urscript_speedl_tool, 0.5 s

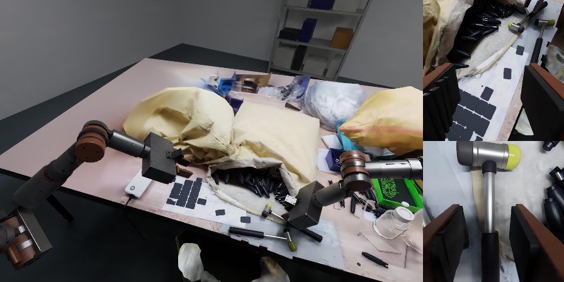R 284 678 368, -33 92 21, 54 0 84, 30. L -75 507 429, 73 66 15, 21 0 -98, 41. Base. Camera 751, 1 67 74, 100 -1 0

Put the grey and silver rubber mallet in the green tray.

speedl(in_tool([0.000, -0.003, 0.036, 0.00, 0.00, 0.00]), a=5) # right
rq_move(148) # right
speedl(in_tool([0.000, 0.000, 0.000, 0.00, 0.00, 0.00]), a=5) # left
rq_move(112) # left
set_base([0.000, 0.000, 0.000])
